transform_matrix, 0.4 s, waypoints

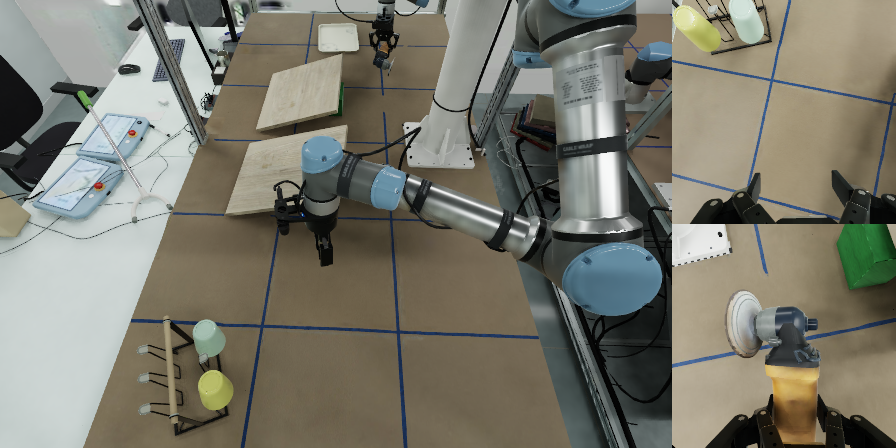R 207 -483 121, 0 15 -99, 97 -23 -4, 54. L 431 685 260, 4 7 -100, 22 -97 -6, 87. Camera 374 1121 1000, 3 -57 -82, -100 -3 -1
right matrix: 0.232 0.973 -0.005 0.207 0.962 -0.228 0.153 -0.483 0.147 -0.040 -0.988 0.121; gripper: 0.054
left matrix: 0.974 0.222 0.038 0.431 0.219 -0.973 0.068 0.685 0.052 -0.058 -0.997 0.260; gripper: 0.087

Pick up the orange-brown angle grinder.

right matrix: 0.161 0.969 0.188 0.225 0.968 -0.193 0.164 -0.389 0.195 0.155 -0.969 0.129; gripper: 0.014
left matrix: 0.878 0.475 0.051 0.409 0.467 -0.876 0.124 0.623 0.103 -0.085 -0.991 0.264
